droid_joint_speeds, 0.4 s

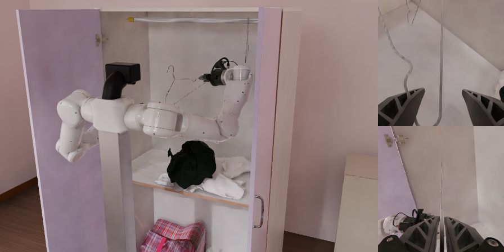R joints -22 -60 68 -65 36 48 70, 567 -89 620, 28 95 -13, 94 -30 -19, 6. L joints 72 -59 -83 -87 10 -24 -27, 588 165 412, 75 -65 11, -32 -51 -80, 43. Camera -1102 -877 944, 85 44 -29, 46 -89 0

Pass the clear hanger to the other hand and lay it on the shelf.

[0.00, 0.00, 0.00, 0.00, 0.00, 0.00, 0.00, 1.00, -0.06, -0.04, 0.04, 0.06, 0.04, 0.02, 0.01, 1.00]
